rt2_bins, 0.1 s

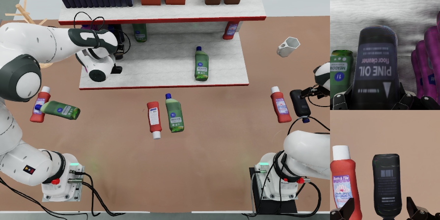R 334 -731 111, 6 2 -100, 1 -100 -2, 89. L 656 306 147, 87 2 -48, -2 100 0, 71. Camera -94 15 1044, 36 0 -93, 0 -100 0

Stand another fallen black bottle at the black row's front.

0 128 128 126 128 128 128 0 128 128 128 128 128 128 161
